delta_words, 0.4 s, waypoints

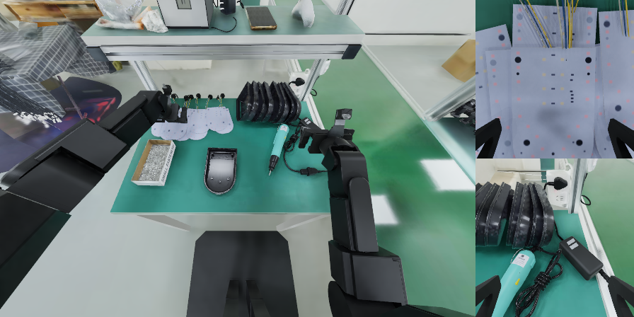R 266 388 333, 2 37 93, 100 0 -2, 99. L -277 492 476, 2 93 36, 100 0 -5, 98. Base. Camera 537, 0 87 50, 100 0 0

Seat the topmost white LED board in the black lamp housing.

R right 0 L left 4 down 7 away 4 ccw 1 open 2 B499500500
